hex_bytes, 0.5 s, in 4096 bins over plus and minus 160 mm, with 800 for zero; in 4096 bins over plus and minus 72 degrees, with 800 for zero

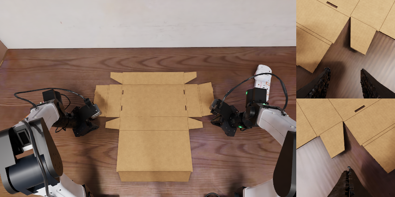R 258 763 324, -51 82 28, 51 2 86, 0. L -230 775 326, 50 83 26, 49 -2 -87, 39. Camera 818, -1 87 50, 100 1 0

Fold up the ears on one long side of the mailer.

800800800800800800FFF8007FE8058037FE801960
